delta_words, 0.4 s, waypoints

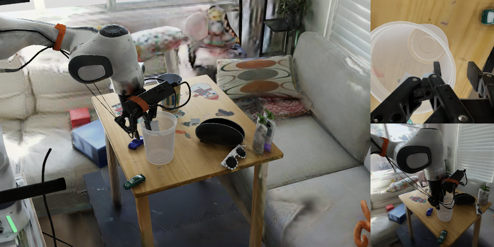R -130 753 1083, 15 98 11, -77 19 -60, 40. Camera 875, 0 56 83, 100 0 0

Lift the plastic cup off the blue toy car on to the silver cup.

R right 4 down 2 away 3 tipaway 0 close 40
